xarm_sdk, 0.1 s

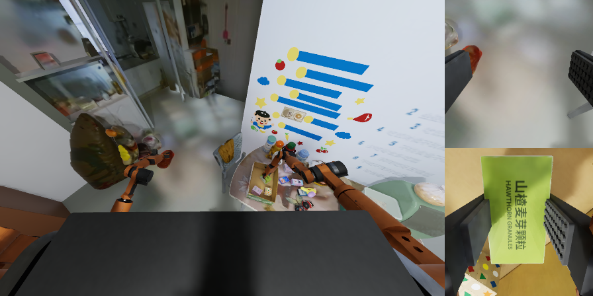R 526 -383 65, 0 0 -100, 46 -89 0, 37. L 561 399 361, 76 2 -65, 0 -100 -2, 73. Base. Camera 58 -1 1055, 62 -1 -78, -1 -100 0
right.set_servo_cartesian([526.4, -383.2, 64.9, -179.9, -0.2, 27.5])
right.set_gripper_position(430)
left.set_servo_cartesian([560.9, 398.5, 360.6, -178.3, -49.4, -1.1])
left.set_gripper_position(850)
base.move(0.0, 0.0, 0.0)

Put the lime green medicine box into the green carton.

right.set_servo_cartesian([527.5, -382.5, 65.6, -179.9, -0.2, 27.9])
right.set_gripper_position(690)
left.set_servo_cartesian([561.0, 398.5, 360.6, -178.3, -49.4, -1.1])
